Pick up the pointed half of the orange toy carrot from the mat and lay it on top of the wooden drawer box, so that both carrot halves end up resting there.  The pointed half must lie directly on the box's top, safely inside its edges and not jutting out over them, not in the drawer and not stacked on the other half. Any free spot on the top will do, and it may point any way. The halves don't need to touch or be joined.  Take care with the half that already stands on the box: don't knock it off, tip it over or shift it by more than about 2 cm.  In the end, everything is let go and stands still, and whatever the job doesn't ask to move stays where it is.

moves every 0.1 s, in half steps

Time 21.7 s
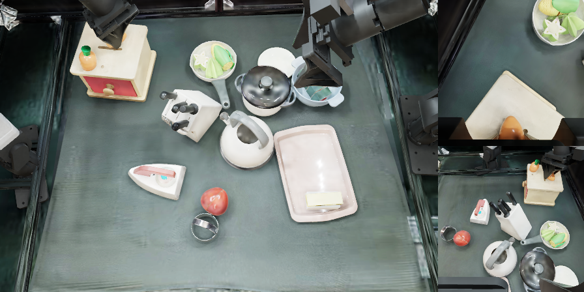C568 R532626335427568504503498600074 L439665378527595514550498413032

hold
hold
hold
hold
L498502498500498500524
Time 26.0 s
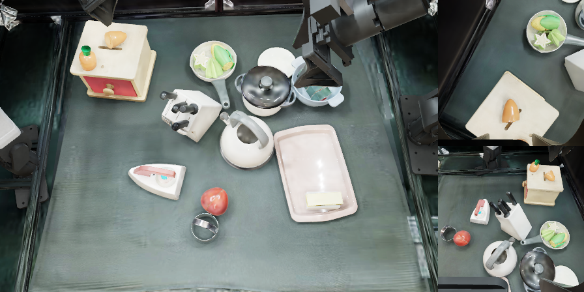C568 R532626335427568504503498600074 L439644379527595514550498413056

done
